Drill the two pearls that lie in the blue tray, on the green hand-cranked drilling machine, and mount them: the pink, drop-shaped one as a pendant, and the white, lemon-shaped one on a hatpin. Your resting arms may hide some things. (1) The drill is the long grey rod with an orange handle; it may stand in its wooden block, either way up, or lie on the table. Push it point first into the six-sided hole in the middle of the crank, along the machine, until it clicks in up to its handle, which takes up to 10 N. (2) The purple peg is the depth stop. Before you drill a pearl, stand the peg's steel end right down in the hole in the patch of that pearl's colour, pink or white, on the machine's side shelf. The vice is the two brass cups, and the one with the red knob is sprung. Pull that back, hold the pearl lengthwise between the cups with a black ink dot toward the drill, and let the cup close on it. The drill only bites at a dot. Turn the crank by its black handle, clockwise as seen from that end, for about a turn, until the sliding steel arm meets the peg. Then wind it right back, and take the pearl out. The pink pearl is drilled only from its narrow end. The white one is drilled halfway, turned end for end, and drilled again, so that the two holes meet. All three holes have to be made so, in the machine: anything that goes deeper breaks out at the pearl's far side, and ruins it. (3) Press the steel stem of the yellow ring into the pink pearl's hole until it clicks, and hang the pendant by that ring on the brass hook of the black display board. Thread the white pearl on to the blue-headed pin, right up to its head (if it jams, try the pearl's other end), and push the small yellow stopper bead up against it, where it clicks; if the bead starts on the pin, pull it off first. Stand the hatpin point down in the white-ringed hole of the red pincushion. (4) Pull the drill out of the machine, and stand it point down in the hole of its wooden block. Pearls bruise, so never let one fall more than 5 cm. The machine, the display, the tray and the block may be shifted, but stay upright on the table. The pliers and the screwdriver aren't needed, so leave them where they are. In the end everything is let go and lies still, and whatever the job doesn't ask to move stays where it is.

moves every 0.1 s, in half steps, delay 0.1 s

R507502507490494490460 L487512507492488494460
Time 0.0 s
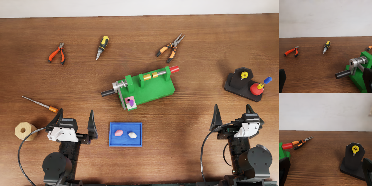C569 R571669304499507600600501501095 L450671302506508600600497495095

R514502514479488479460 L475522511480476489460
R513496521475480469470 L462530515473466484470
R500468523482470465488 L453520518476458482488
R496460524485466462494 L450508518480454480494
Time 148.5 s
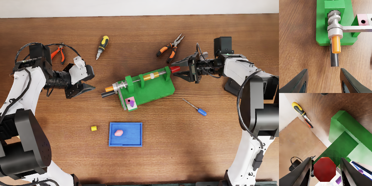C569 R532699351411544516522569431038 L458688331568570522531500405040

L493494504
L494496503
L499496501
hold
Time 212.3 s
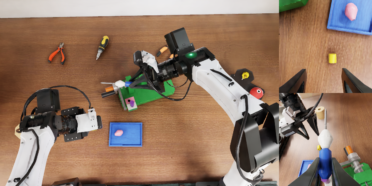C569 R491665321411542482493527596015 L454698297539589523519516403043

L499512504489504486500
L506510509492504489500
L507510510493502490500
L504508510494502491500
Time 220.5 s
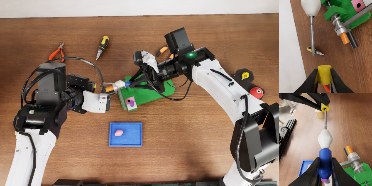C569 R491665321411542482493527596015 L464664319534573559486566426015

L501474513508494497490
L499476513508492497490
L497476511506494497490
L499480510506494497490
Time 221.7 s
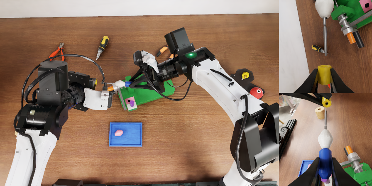C569 R491665321411542482493527596015 L465660321532571562488569428015

L501500499500500497490
L501500496500502494490
L507502496499502493490
L513504496497504494490
L511508494
L507508496
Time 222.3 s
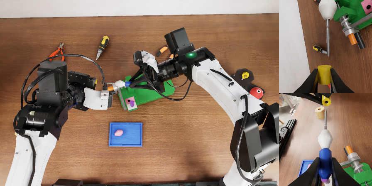C569 R491665321411542482493527596015 L465660321533570563489569429015

L507508496
L507508496
L507508496
L507508496
L507508496
L504508496
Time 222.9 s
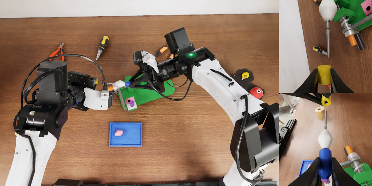C569 R491665321411542482493527596015 L466659321534570563489569429015

L503508497
L501510499
L500510497
L500510497
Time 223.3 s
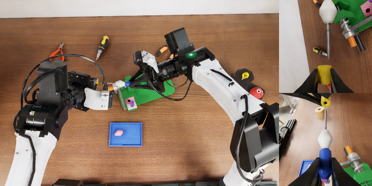C569 R491665321411542482493527596015 L466659321535570562489569429015

L499510499
L499508499
L499506499
L500504500
hold
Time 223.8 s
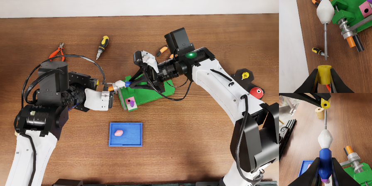C569 R491665321411542482493527596015 L466660320535570562489569428015

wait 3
L503500500
L506502500
L506502500
L504502501
L504500504
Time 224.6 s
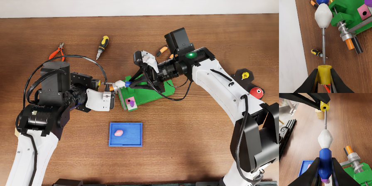C569 R491665321411542482493527596015 L468661320536571561488568428015

L504500504
L507502504
L510502504
L507502501
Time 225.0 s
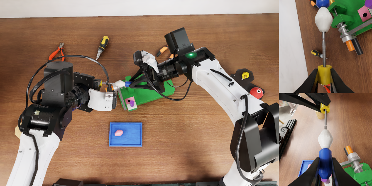C569 R491665321411542482493527596015 L469661320536571561488568428015

hold
hold
hold
hold
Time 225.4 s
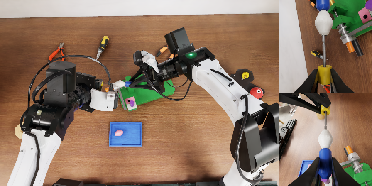C569 R491665321411542482493527596015 L470662320536571561489568428015

hold
hold
L499498501501498501508
hold
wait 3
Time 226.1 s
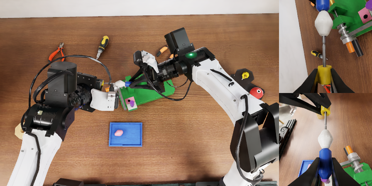C569 R491665321411542482493527596015 L470662320535571561489568428016

L506500500
L516502501
L523504500
L525504500
L531506497
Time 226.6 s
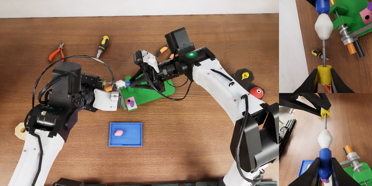C569 R491665321411542483494527596015 L471662321533570563488569429016

L534508497
L527506499
L527508499496504496500
L528508497497504494500
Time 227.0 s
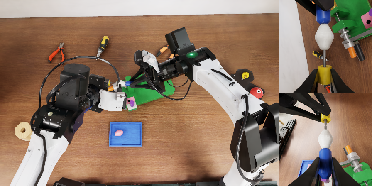C569 R491665321411541482493527596015 L474662321532570564489570429016

L530508499497504494500
L527508499496504496500
L528510497496504496500
L530510499496504496500
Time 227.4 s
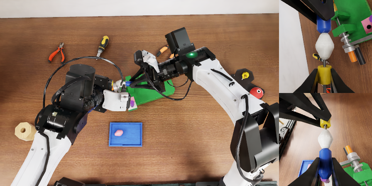C569 R491665321411541482493527596015 L477663321533570564489570429016

L525508497497504497500
L517508497496504499500
L513506499496504499500
L514506497496504496500
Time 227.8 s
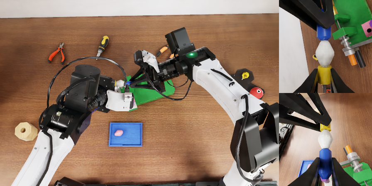C569 R491665321411541482493527596015 L479663321532570564489570429016

L514506497496504496500
L514506497496506496500
L514506497497506497500
L513502496497506497500
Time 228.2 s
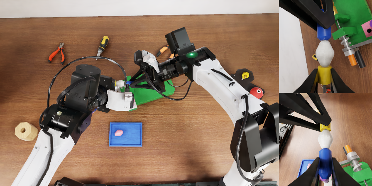C569 R491665321411542483494527596015 L479664321532570564490570429016

L511502494497506497500
L510502496497506497500
L510500496497506497500
R497498497 L510500496497506497500
R497496497 L510500496
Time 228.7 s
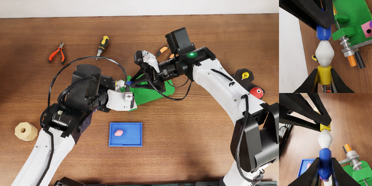C569 R492665321411543483495527596015 L479664321532570564490569429016

R497496497 L510498496
R497496497 L504496496
R497496497 L497494497
R497496497 L497494497
R497496497 L493490499
L486490500
L484490501
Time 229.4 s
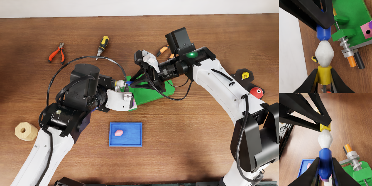C569 R492665321411542483494527596015 L479664321535570562490569428016

L486492500
L487492501
L487492501
L487494501
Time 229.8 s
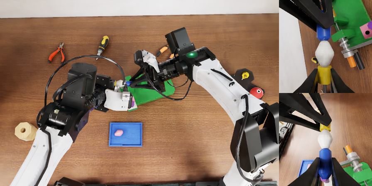C569 R491665321411541482494527596015 L479663321536570562489569428016

L487494501
L489494503
L492494503
L493496504
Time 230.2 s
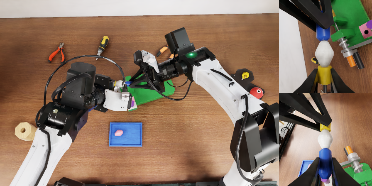C569 R491665321411541482493527596015 L479663321537570561488568428016

R503502503 L494496503
R503502503 L494496503
R503502503 L494496503
R503502503 L494496503
R503502503 L494496503
R501504501 L494496503
R501502501 L494496503
R503502503 L494496503
R503502503 L494496503
L494498503
L494498503
L494498503
L494498503
L497498503
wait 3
L504498501501498501490
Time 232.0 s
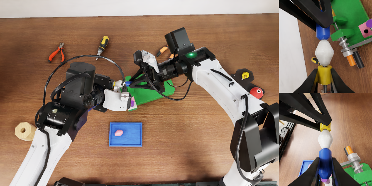C569 R491665321411541482493527596015 L479663321536571561488568428016

L510500501
L513500501
L511500503
L510500501
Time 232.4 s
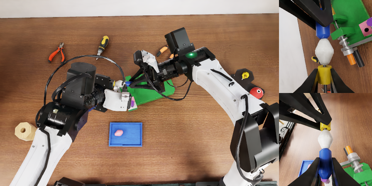C569 R491665321411541482493527596015 L478663321535571561488568428015

L510500501500500497518
L511500503500500497518
L513500501500500497513
L513502499
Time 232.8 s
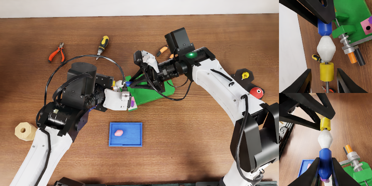C569 R491665321411542483494527596015 L478663321533571562488569428032

L511502497
L507502499
L507504499
L506504500
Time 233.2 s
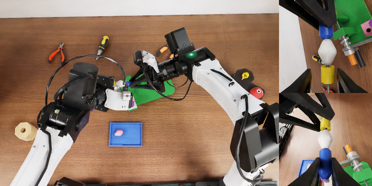C569 R491665321411542483494527596015 L479663321534570563489569428032

L504504499
L504504499
hold
hold
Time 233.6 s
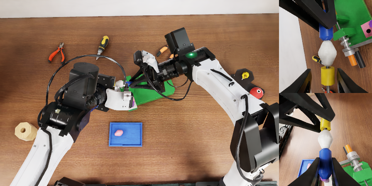C569 R491665321411542483494527596015 L479663321534570562489569428032

hold
hold
hold
hold
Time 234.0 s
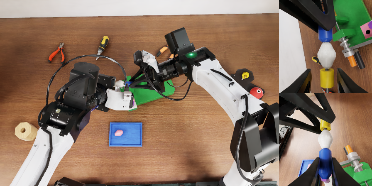C569 R491665321411542482494527596015 L479663321535571562489569428032

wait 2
L496504499500498497500
L493506499
L492508497
L492510494
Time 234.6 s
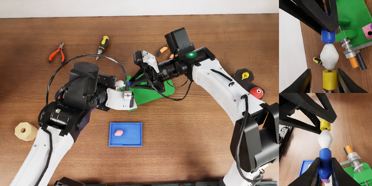C569 R491665321411542482493527596015 L480663322536569562489569429032

L492512494
L492512494
L490512493
L490512493
L490508496
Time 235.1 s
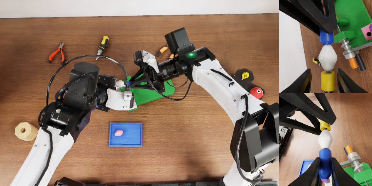C569 R491665321411542482493527596015 L480663321536570562489569428032

L492500497
L496498499
hold
hold
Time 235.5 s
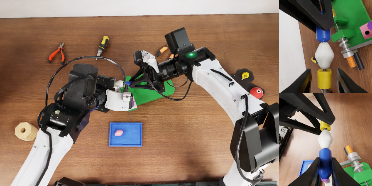C569 R491665321411542482493527596015 L479664321536570562489569428032

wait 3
L500500500500498500495
L499500501500498500495
L497500500500498500494
L499500501500498500494
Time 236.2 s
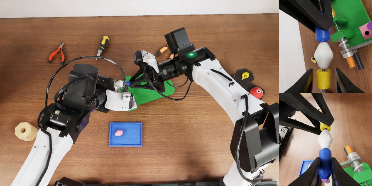C569 R491665321411542482493527596015 L479664321536570562490569428027

L499500501500500500494
L499500501501500501494
L499500501501500501494
L500500500501500501494
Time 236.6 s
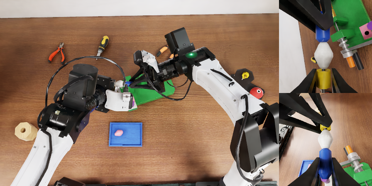C569 R491665321411542482493527596015 L479664321536570562490569428018

L499502499500500500494
L499502499499500501495
L499502499499500501495
L499502499499500501495
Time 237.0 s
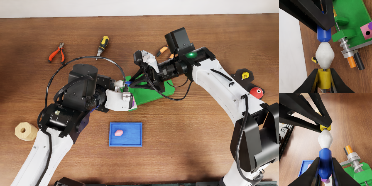C569 R491665321411542482493527596015 L479664321536570562491569428016

L499502499499500501507
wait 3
R496496496501498501490 L507502496499504499500
R492492494501496504490 L516502493497506497500
R489488491503496506490 L523504492497510494500
R486484489503494506490 L528504489496512493500
R483480486503492508490 L533504487497514492500
R482476484503492508490 L540504486496516490500
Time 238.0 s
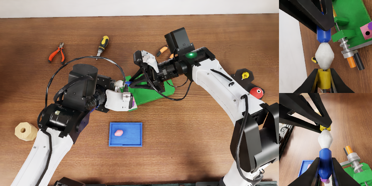C569 R491665321411542482493527596015 L479664321536570562490569428016

R482474484504490510490 L541506485496516490500
R479472482503490511490 L545506483494518489500
R476468479504488513490 L551506480494520489500
R475466477504488513490 L554506480494522486500
R476466479504488513490 L554506480494522486500
R475466477504488513490 L554506480494522486500
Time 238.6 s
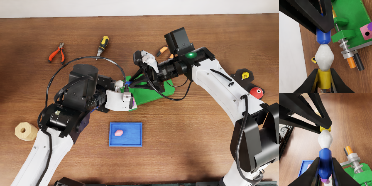C569 R491665321411542482493526596015 L480664321536570562490569428016

R476466479504488513490 L554506480494522486500
R475466477504488513490 L554506480494522486500
R475466477504488513490 L554506480494522486500
R475466477504488513490 L554506480494522486500
R476466479504488513490 L554506480494522486500
R475466477504488513490 L554506480494522486500
R482474482503490511490 L542506483494518489500
R486480486501492507490 L531504489497514492500
R492484489503494506490 L523504492497510494500
R494488491501496504490 L516502493499508496500
R496492493 L510502496499504496500
R497492494 L510502496499504496500
R499496496500498503490 L504500499499504499500
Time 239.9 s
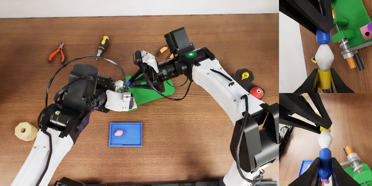C569 R491665321411542482493526596015 L480664321536570562490569428016

R503498497499500501490 L500500500500502500500
R504502499 L496500501501500501500
R507506501499502499490 L490498501500498503500
R504506499 L492498503
R504504499 L492498503
R504504499 L493498501
R504504499 L493498501
R504504499 L494498503
R504504499 L494498503
R503504497 L494498503
R504504499 L494498503
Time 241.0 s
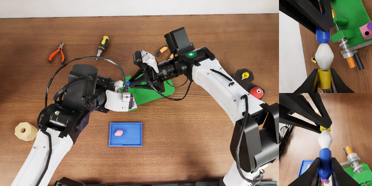C569 R491665321411542482493526596015 L479664321536570562490569428016

R504504499 L496498504
R503504497 L497498503
R503504497
R503504497
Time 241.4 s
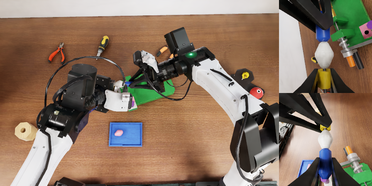C569 R491665321411542482493526596015 L479664321536570562490569428016

R504504499 L500498503
R503502500 L501496504
L501496504
L503496503
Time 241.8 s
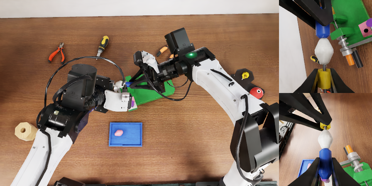C569 R491665321411542482493526596015 L478664321534571562490568428016

L503496503
L504496501
L504496501
L504496501
L504496501
L504496501
L504496501
L504496501
L503496503
L503496503
L496496501
L490496501
L487496499
L483496500
L479496499
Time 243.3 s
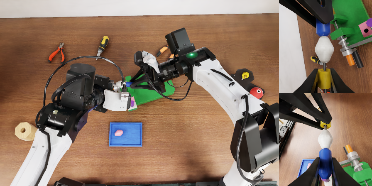C569 R492665321411542482493526596015 L478664321536570561490568428016

L477496497
L482496496
L487496496
L489496494
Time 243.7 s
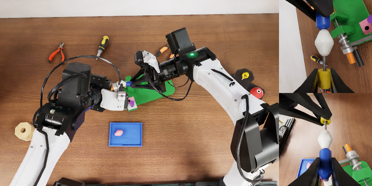C569 R492665321411542483494526596015 L476664321536570561490568428016

L489496494
L489496494
L493498496
L496500496
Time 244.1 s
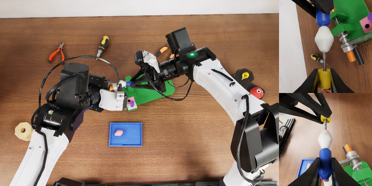C569 R492665321411542483494526596015 L475663321535570562490569428016

L497502497
L499504499
L500504497
L500504497
L500504497
L501504499
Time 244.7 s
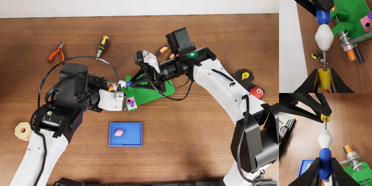C569 R492665321411542483493526596015 L475663321535570563490569428016

L501504499
L501504499
L501504499
L501504499
L501504499
L501504499
L501504499
L501504499
L501504499
L501504499
L501504499
L501504499
L510506499497500500500
L520508500
L527508502
L535510502
R494496497500498503490 L542510497496504493500
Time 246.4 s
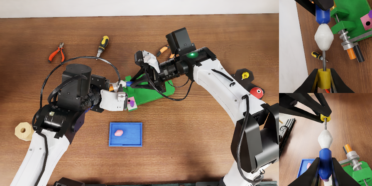C569 R492665321411542483494526596015 L475663321532570564490569429016

R490490493501496504490 L545510495494508491500
R483486486500494506490 L552510487493514487500
R479482484501492507490 L561510485492520486500
R479480484500492508490 L561508485492520483500
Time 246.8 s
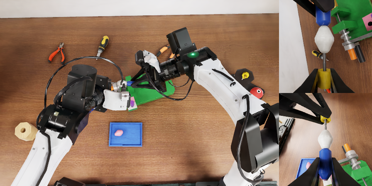C569 R492665321411543484494525597015 L476664321529570565490570429016

R475476480501490510490 L568508483490524482500
R472474477501488510490 L574508480490526482500
R470470476501488513490 L579508478489528480500
R466466474503486514490 L584506476490530479500
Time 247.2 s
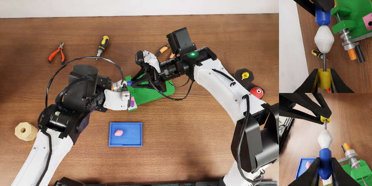C569 R493666322411543484495525597015 L476664322528570565490570429016

R463464472501486516490 L589506473490534476500
R461460469503484517490 L595506471489536475500
R466464472501486516490 L575506473487528479500
R470464473500488514490 L568504478489526480500
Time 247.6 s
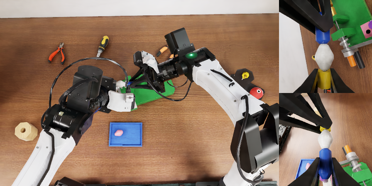C569 R491665321411543483493524597015 L480664321532570564489570429016

R470464473500488514490 L567504479489526480500
R470464473500486514490 L568504478489526480500
R470464473500486514490 L568504478489526480500
R469464474501486516490 L567504476489526480500
R469462474501486516490 L567502476490526482500
R469462474501486516490 L567502476490528482500
R469462474501486516490 L565502478490528482500
R477470480499490513490 L552502482492522483500
R485476484499492510490 L538502487493516487500
R485476484499492510490 L540502486493516487500
R489482489497494508490 L530500490494512489500
R494486491497496506490 L518500493494510491500
R497490494496498504490 L513500496496508493500
R496490496 L513500496496506493500
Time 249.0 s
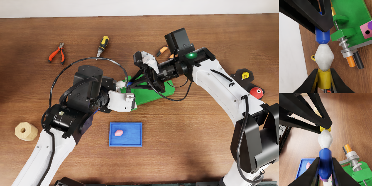C569 R491665321411543483493525597015 L480665321532570563490569428016

R499492499 L508498497497504494500
R503496500497500503490 L503498500
R506498503499502501490 L497498503497500497500
R506500503497502500490 L493498504499498499500
